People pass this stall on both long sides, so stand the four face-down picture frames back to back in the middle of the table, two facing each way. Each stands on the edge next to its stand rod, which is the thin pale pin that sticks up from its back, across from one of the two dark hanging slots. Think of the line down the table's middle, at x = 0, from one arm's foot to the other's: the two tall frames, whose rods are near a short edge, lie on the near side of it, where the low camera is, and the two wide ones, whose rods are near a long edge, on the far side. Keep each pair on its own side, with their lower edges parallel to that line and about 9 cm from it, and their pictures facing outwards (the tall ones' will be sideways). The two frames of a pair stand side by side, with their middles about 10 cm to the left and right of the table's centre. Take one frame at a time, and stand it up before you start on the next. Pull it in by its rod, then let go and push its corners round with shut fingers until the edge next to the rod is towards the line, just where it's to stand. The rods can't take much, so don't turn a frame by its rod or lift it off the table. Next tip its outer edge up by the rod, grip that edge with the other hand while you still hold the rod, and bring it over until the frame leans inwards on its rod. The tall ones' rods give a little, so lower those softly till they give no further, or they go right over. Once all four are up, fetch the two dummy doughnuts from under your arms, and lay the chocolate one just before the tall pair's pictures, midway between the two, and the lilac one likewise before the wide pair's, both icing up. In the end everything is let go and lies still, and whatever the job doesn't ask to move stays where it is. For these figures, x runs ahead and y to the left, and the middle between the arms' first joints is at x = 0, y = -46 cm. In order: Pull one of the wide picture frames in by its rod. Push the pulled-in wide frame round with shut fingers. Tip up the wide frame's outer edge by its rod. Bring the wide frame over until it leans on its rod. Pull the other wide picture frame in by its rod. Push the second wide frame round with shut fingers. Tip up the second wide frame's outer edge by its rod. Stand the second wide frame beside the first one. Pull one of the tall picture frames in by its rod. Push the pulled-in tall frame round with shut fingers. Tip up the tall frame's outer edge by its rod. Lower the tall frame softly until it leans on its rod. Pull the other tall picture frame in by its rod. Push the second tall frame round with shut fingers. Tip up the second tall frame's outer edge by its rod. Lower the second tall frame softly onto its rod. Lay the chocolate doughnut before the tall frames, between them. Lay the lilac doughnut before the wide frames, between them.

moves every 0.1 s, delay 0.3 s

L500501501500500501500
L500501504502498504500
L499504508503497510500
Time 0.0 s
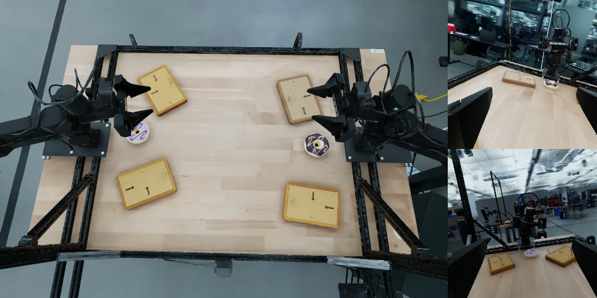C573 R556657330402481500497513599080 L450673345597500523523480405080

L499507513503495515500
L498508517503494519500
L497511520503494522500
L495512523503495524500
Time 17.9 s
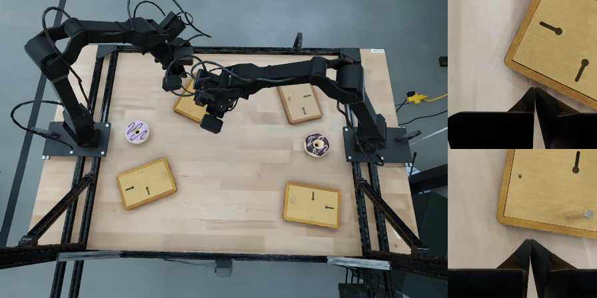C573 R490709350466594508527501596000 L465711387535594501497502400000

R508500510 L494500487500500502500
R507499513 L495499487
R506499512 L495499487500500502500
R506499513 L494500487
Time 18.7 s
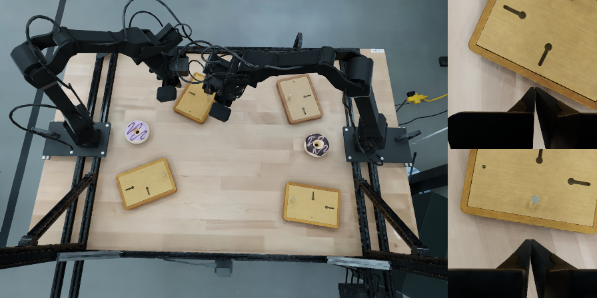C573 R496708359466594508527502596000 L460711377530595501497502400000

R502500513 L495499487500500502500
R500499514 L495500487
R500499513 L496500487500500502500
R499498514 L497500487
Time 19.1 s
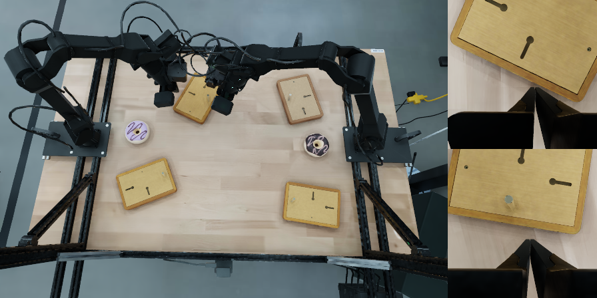C573 R497708365465593508527502596000 L458710372528596501497502400000

R499499514500500499500 L498499487500500502500
R499499514 L498499487
R499499514 L499499487500500502500
R500500508 L500499492
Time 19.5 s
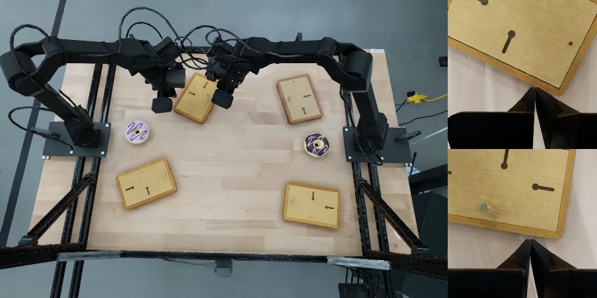C573 R497708370466594508527502596000 L457710367526597501497502400000

R499499507 L500499492
R499499508 L500499492
R499499508 L500500491500500501500
R499499508 L500500493
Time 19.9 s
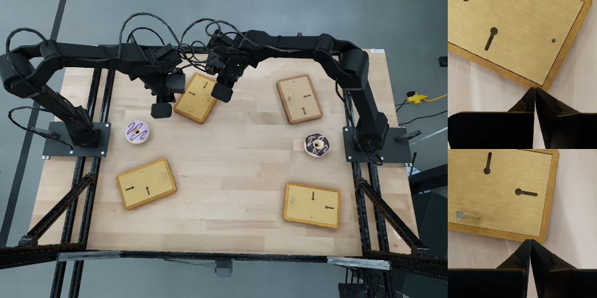C573 R497708374466594508527502596000 L456709363524597501497502400000

R499499507 L501499493500500502500
R499499508 L500499493
R499499507 L501499494
R500501505 L500500494
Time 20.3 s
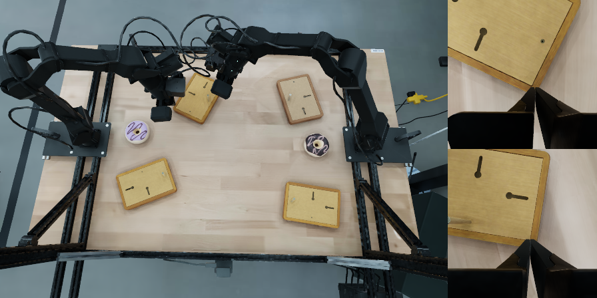C573 R497708378466594507527502596000 L456709360522597501497502400000

R500500505 L500500494
R499499505 L500500495
R499499505 L501499496500500501500
R500500504 L500500496
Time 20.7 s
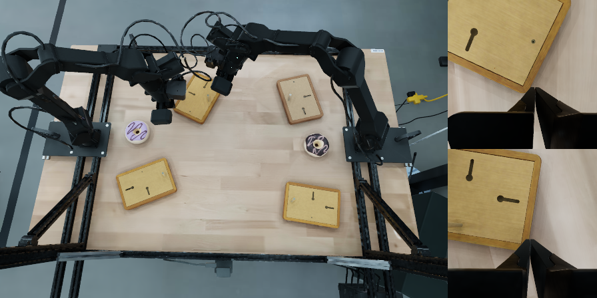C573 R496708380466594507527502596000 L457709357521598501497501400000

R499500503 L500500496
R500500504 L500500496
R499499504 L501499496
R499499505 L501499496500500501500
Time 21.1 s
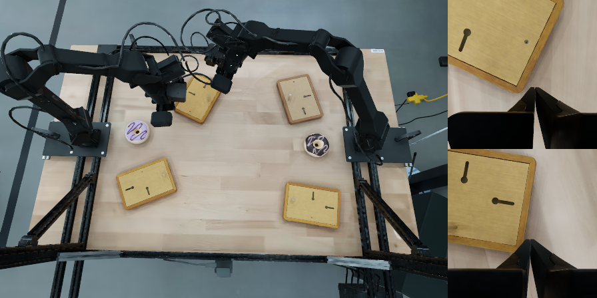C573 R496708382466594507527502596000 L456709355520598501497501400000

R500500505500499499500 L500500496
R500500504 L501500496
R500500504 L500500496
R499499503 L500500497
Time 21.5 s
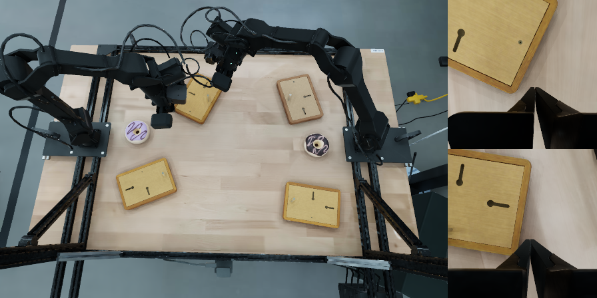C573 R496708384466594507527502596000 L457709354520598500497501400000

hold
hold
hold
hold
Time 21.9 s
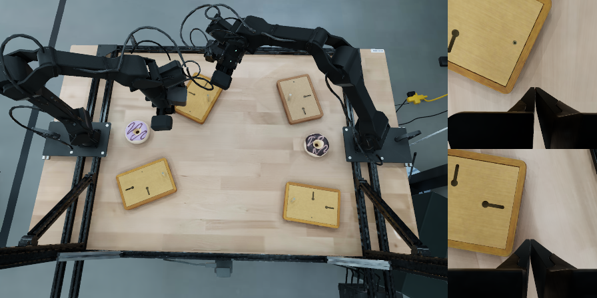C573 R496708385467594507526502596000 L457709352519598500496501400000

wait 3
R499505501 L501505499500500501500
R498509503501501501500 L501510498
R497512503 L501513499
R498513502 L501513500500500501500
R499513500 L501513501
R499512498 L501513502
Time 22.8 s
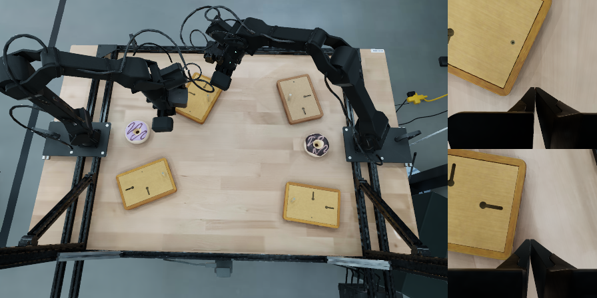C573 R495710386466594507526502596000 L457712352519598501496501400000

R499513498 L501512503
R498514498 L501513502
R497508496 L503508505
R497503493 L503503508
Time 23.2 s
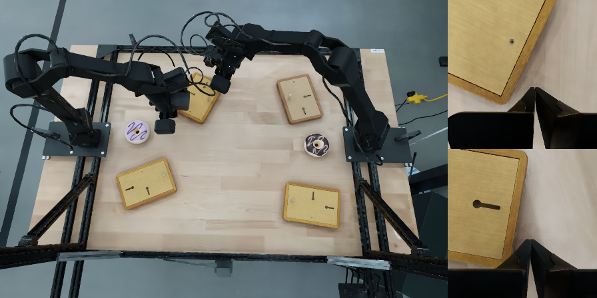C573 R495715385466594507526502596000 L458716353518598501497501400000

R502500490499500499500 L499499509500499499500
R507500489499500497500 L492500508500500498500
R509501488498500495500 L490501510500500497500
R508501487498500495500 L491500510500500497500
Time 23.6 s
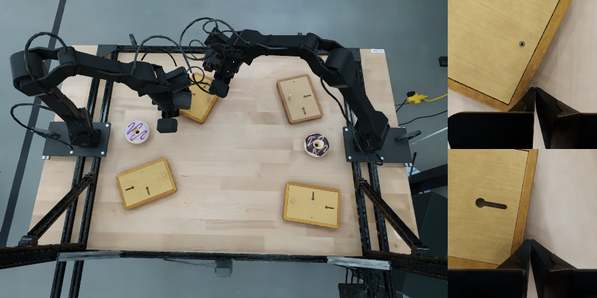C573 R495718383467594508527501596000 L458718355518598500497501400000

R507499488499500496500 L492500510500500497500
R507501486499500496500 L493500511500500497500
R506501486499500499500 L494500513500500497500
R506501487 L495500513500501497500
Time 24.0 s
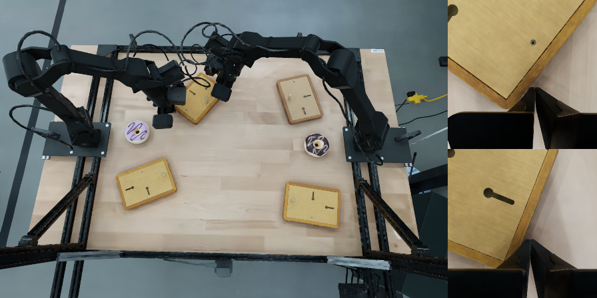C573 R498718378473596506527502596000 L454718359522598501498501400000

R505501487501500502500 L495500513500501497500
R504500485 L495500513500500497500
R503500486501500503500 L497499514501500497500
R502500487 L498500514500500497500
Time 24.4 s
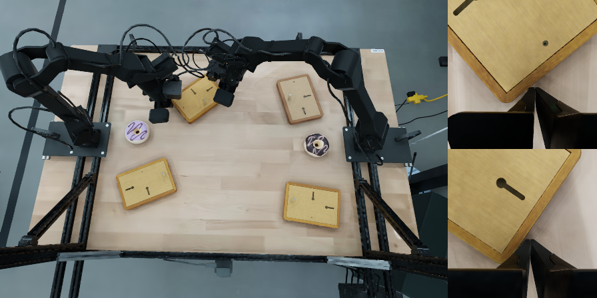C573 R500718373473596505527502596000 L452719364526597501497501400000

R503501487500500502500 L499500514500500497500
R502499486500500502500 L501500514500500497500
R501500487501500502500 L502499514500500497500
R500500486501500502500 L502499514500500497500
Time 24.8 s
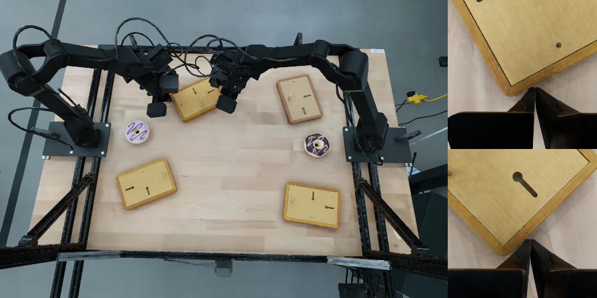C573 R501718368470595506526502596000 L451718370530595501498502400000

R499500487500500502500 L504499514500501497500
R499500487500501502500 L505500514500501497500
R498499488501501503500 L506500514500500497500
R497498487501500503500 L506499514501500497500
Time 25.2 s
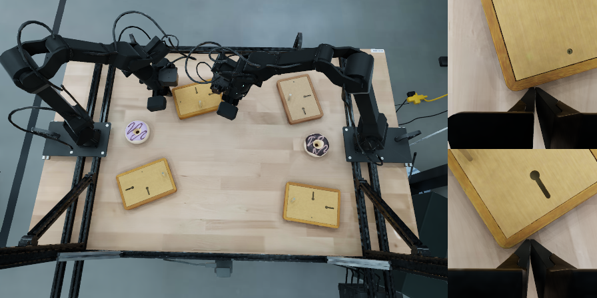C573 R501718362468594507526502597000 L452718375533594501498502400000

R499499493 L503500508
R499499498 L502500503
R502495501 L499495500
R502490500 L498489500
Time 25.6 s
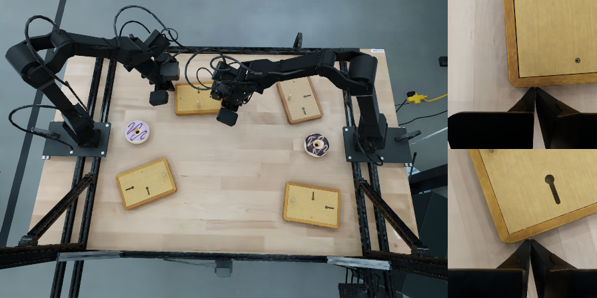C573 R501717357465593507526502597000 L454718380537593502498503400000

R503488499 L497486501
R503488499 L497487500
R502487500500500501514 L500489498499500500514
R502488501499500501505 L504492494499500500507
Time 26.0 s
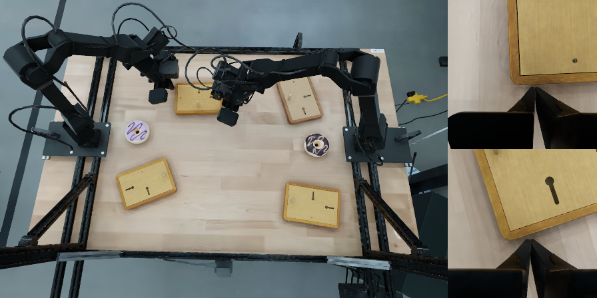C573 R501715357465593507526502597000 L453715380537593501497502400000

R501488502496500502500 L508495491500500501506
R499488504494499503500 L509498490
R497490506492499505507 L510500491500500502506
R495492507490498506508 L510500491500500502505
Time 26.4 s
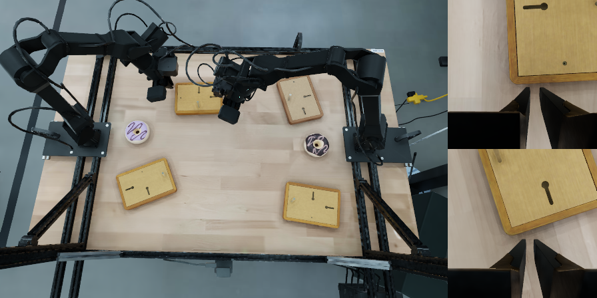C573 R502710357464593506526504596002 L454712378537593501497502400006

R494494508489498506511 L510501491500500502508
R493494509489498506507 L509501490500500502505
R495495509489499506509 L510500490500500502508
R494494508489498506506 L510501490500500502505
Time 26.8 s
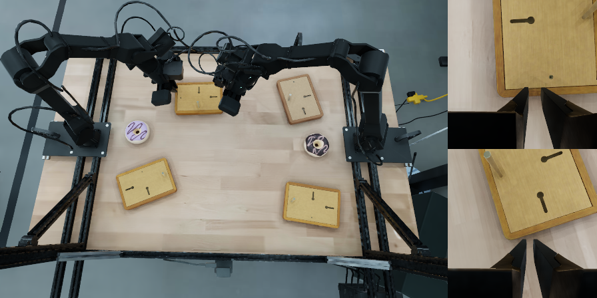C573 R500706360457590493524519595009 L458712375534594501497502400013

R494495509489498506509 L510501491499500501507
R494494509489498506506 L509501490499500501505
R494495509489498506509 L509501490500500502507
R494495509489498506506 L510501490500500502505
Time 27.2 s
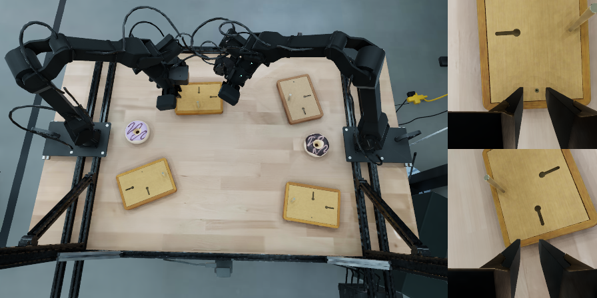C573 R498704364450584478520536591019 L462712370532595501497502400022

R494494508489498506509 L510501491500500502508
R495495508489498505506 L510500491499499502505
R496496505494499504500 L506500494
R497497504494499503506 L505500495500500501505
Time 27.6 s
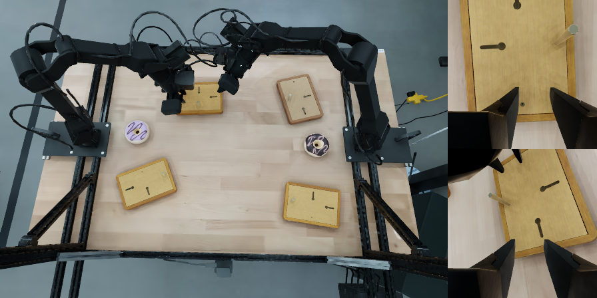C573 R495702367444575465515551585029 L466712367530596501496502400031

R497497504493499504506 L506500494500500501505
R497497506493499504500 L506500493
R497497506494499503506 L506501495
R496497505494499503506 L506501497
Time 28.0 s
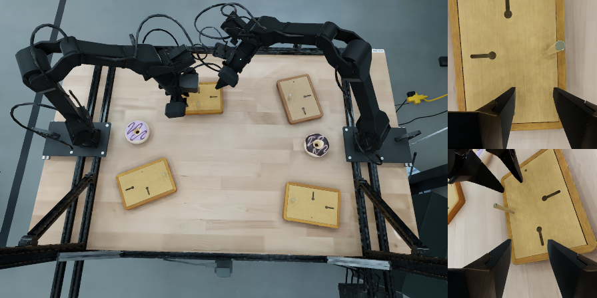C573 R494700370440567456511561579036 L468712364527596501497502400037

R497497504494499503500 L507501497
R498498504495499503500 L506500497500500501500
R498498504495499503506 L505501498
R497498504496499502505 L505501499
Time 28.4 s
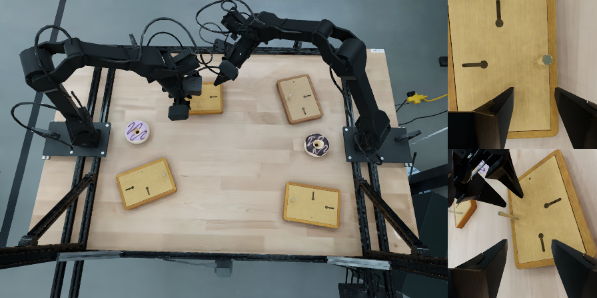C573 R493699372438560450507568573042 L471712362527596501497501400038

R498498504496500502500 L505502499
R498498503496500502500 L505501500
R499498504496500502500 L505501500
R498498503497499502500 L505501500
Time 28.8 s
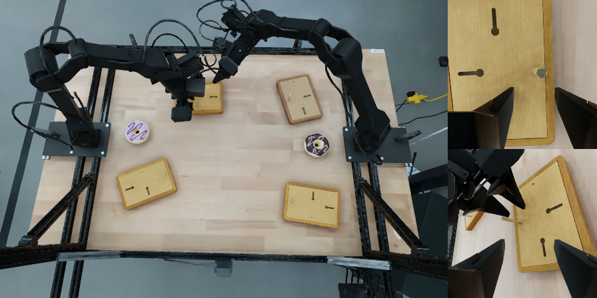C573 R492698373436555446504572569046 L473712362526597501497502400038

R498499503497499502506 L504500500
R498498503496499502506 L504500500
R498499503496500502500 L505501500
R499498504496500502500 L505501500
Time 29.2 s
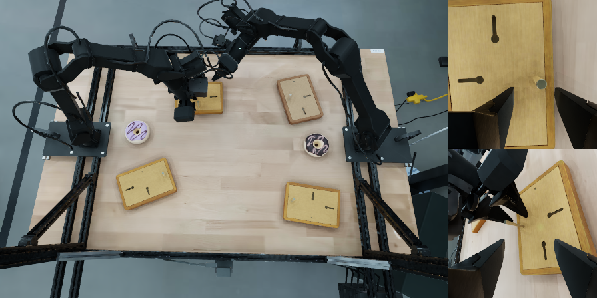C573 R491697375435550443501575566048 L474713362526596501497502400038

R499498503496500502500 L504501500
R498498503497499502500 L504501500
R499498502 L504500500
hold
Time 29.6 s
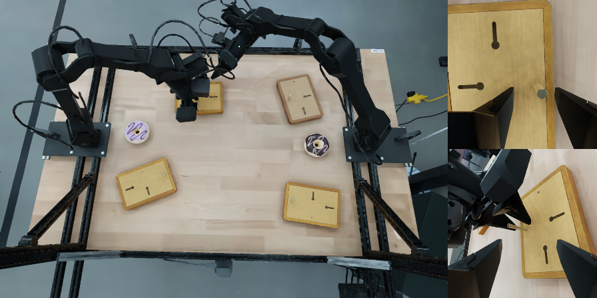C573 R491696376434545440499579561051 L476713361526597501497502400038

hold
hold
hold
hold
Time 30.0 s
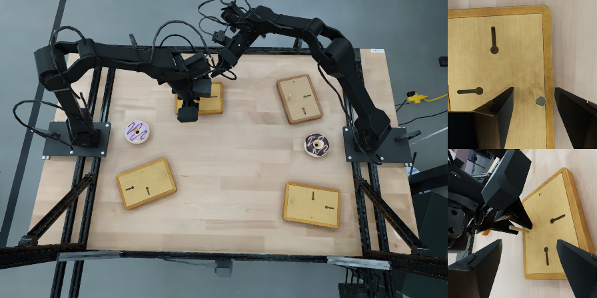C573 R490696376434544439498580560051 L477713361526597501497501400038

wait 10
L501501500500497500490
L502501499500494500490
L501501499499495501465
L501500499500498500471
L500500500500500500484
L500500500500500500495
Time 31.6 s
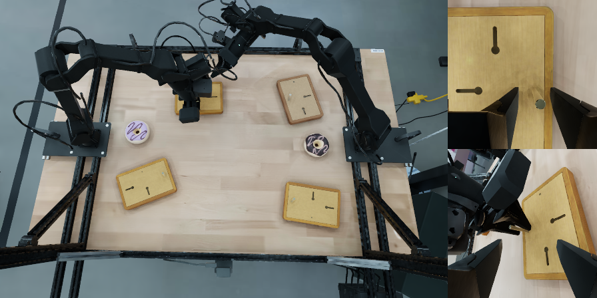C573 R490696376434544439498580560051 L477713361526597502503501400016

L500500500500500500495
L500500500500500500495
L500499498507500500495
L500499497514500501495
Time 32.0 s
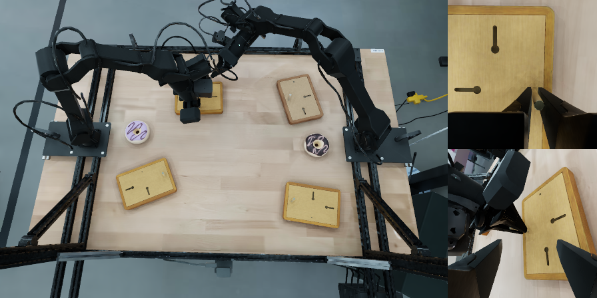C573 R490696376434544439498580560051 L477713361526597502503501400006

L500499495518499501495
L500499494519499501495
L500500493520499501495
L499500494520499501495
L499500496512499501495
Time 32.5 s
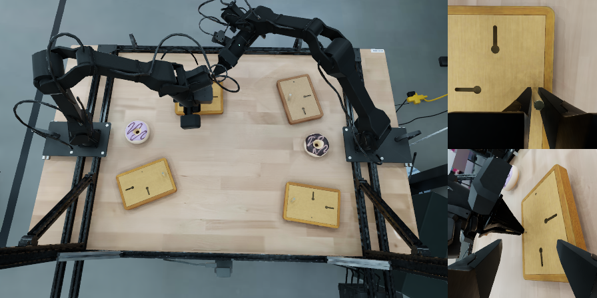C573 R490696376434544439498580560051 L478712359525594523503523403006

L499500497510499501495
L500500497511500501495
L499501496513500501495
L500500498508499500495
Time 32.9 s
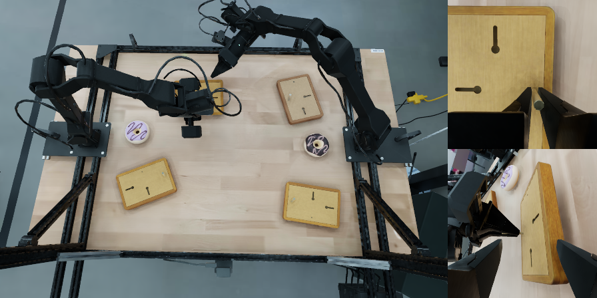C573 R490696376434544439498580560051 L478711358524588542503542409006

L499501497507499501495
L499501497510499501495
L500502496510500501495
L499502498505500501495
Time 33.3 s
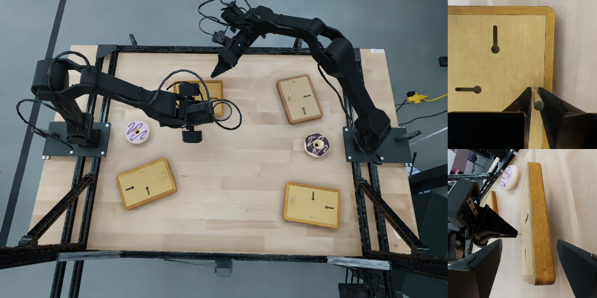C573 R490696376434544439498580560051 L478711356524581554503555416006

hold
hold
hold
hold
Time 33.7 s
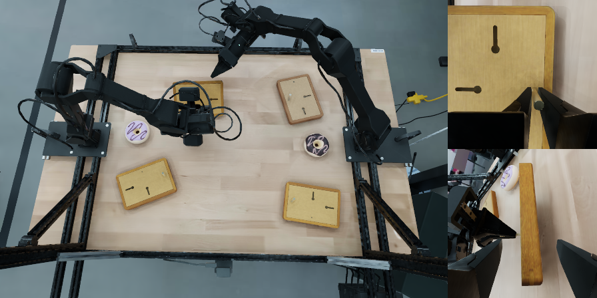C573 R490696376434544439498580560051 L478710355523576561502562422006

hold
R496502499500497500500
R492503497501495500500
R490505494502496500500
R491506492
R492506493500499500494
R492506492499499500494
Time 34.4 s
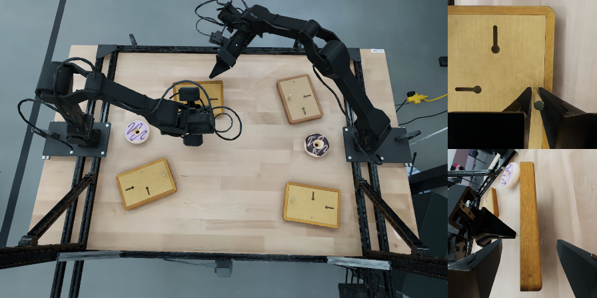C573 R488697375436544437495579561051 L478710355523576561502562422006

R492506493500500500492
R492506492500500500495
R495504496
R498501498
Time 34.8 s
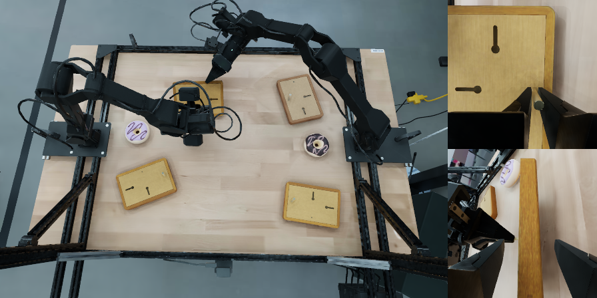C573 R485699372437544436494579561045 L478710355523576561502562422006

R500500500500500500460
R501501500500500500460
R500500500500500500470
R500500500500500500479
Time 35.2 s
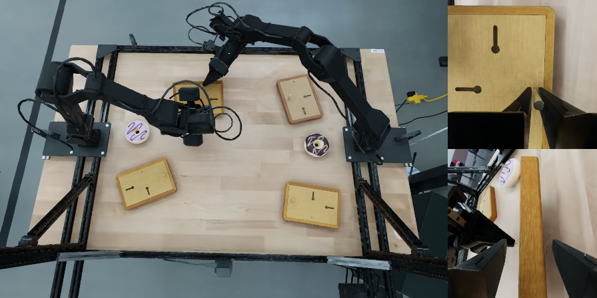C573 R483700371437544436494579561030 L478710355523576561502562422006

R500500500500500500479 L502497499
R501501500500500499479 L502497500
L501499500500500499525
L500499500500500499525
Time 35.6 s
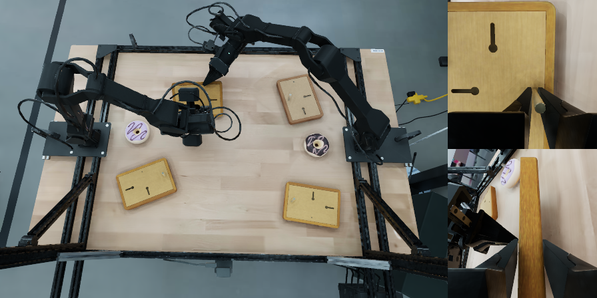C573 R483700371437544436494579560022 L477711355522576561502562421005

L494497500500500500519
L489495500
L487494500
L487494500
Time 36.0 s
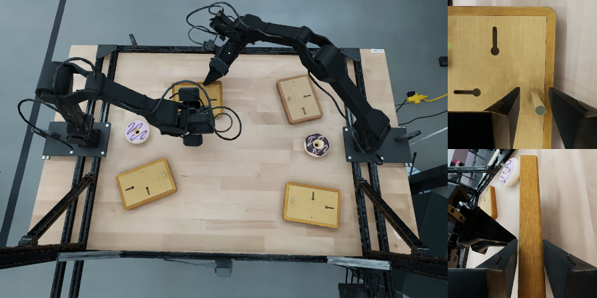C573 R484700371437544436495580560022 L477711355523576561502562421029

L487494500
L487494501
L487494501
L487494500
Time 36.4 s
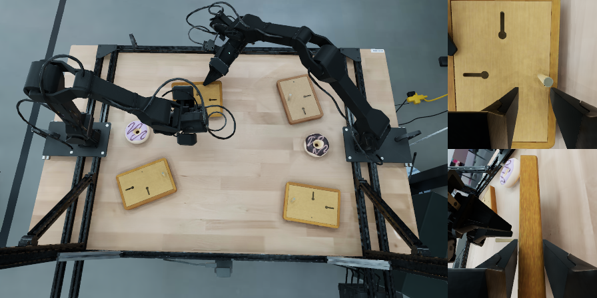C573 R484700371437544436495579560022 L472708355523576561502562421029

L487495500
L487495501499500500500
L486495502498501499500
L486495502
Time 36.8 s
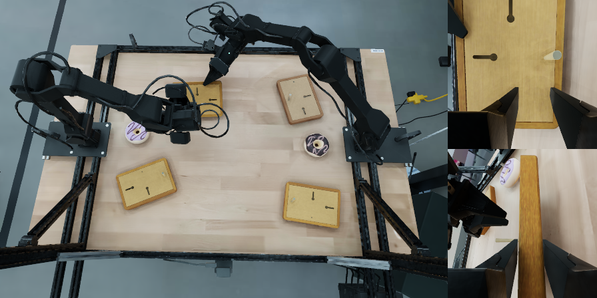C573 R484700371437544436495579561022 L467705356523576561502562421029

L486496502498501500500
L487496502497500500500
R500496496505500501490 L487497502497500500500
R500494492511501501490 L486497502497501500500
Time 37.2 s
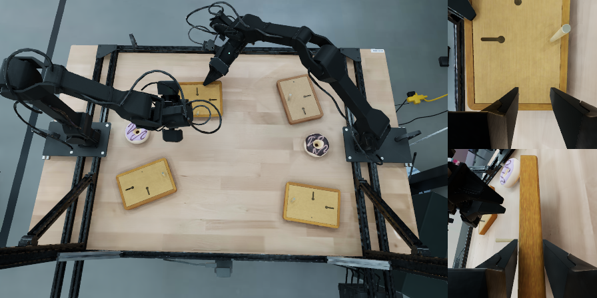C573 R484700371437544436495579561022 L462703356524577559502560420029

R500492490514501501490 L486497502497501499500
R500492489514500501490 L486497502497500499500
R501494489514500500490 L486497502497501499500
R501494488514500501490 L486497502497501499500
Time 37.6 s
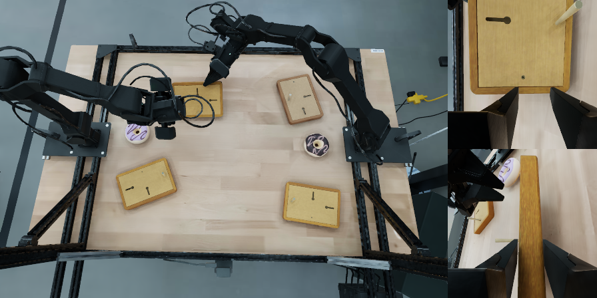C573 R484698369436551442494571570022 L457701357525580555502556417029

R501495488514500501490 L486497502497501500500
R501495488514501501490 L487496503496501500500
R501496488514501500490 L487496503495501499500
R501496486514500500490 L488495503494501499500
